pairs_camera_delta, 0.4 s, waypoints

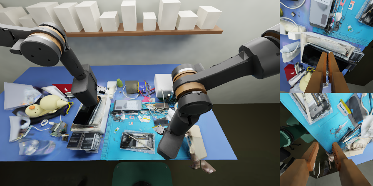R 115 193 382, 8 62 78, 57 -67 47, 22. L -201 32 445, 1 60 80, 26 77 -58, 2. Base. Camera 538, -2 -60 -80

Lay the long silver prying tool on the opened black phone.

R: position x=+53 y=-15 z=-43 rotation rx=+1.6 ry=-0.2 rz=+5.1 | L: position x=+0 y=+0 z=+0 rotation rx=+0.0 ry=+0.1 rz=+0.0 grip=-1 | base forward=+0 left=+0 turn_left=-0.2
